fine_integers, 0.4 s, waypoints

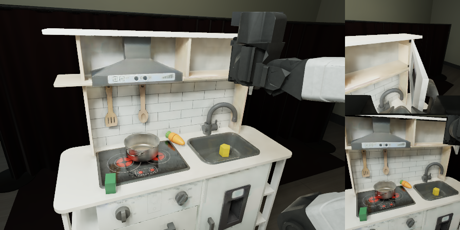R 307 -55 310, 79 -61 -1, -61 -79 2, 28. Camera -146 322 424, 86 -34 -39, -35 -94 4
30723,-5498,30982,18499,-6138,18279,2822

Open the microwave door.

27444,-9324,30120,18080,-6777,17801,2813
